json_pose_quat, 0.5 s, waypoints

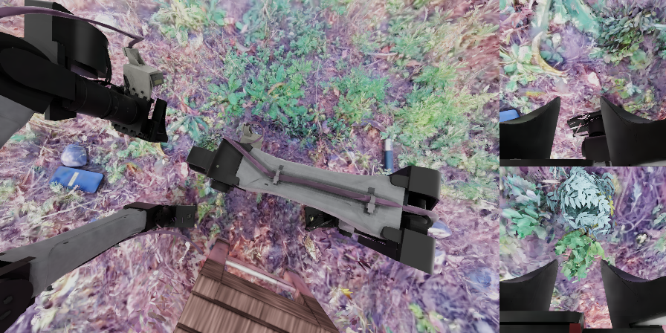R 139 25 66, 27 -16 -95, -27 -96 9, 61. L 242 277 181, 28 -10 -96, -34 -94 0, 57. Camera 75 15 550, 20 -1 -98, 1 -100 1
{"right": {"position": [0.139, 0.025, 0.066], "rotation": [0.063, 0.979, -0.128, 0.146], "gripper": 0.061}, "left": {"position": [0.242, 0.277, 0.181], "rotation": [0.026, 0.974, -0.172, 0.147], "gripper": 0.057}}

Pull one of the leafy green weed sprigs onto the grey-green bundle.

{"right": {"position": [0.202, -0.043, 0.143], "rotation": [0.023, 0.983, -0.093, 0.154], "gripper": 0.087}}
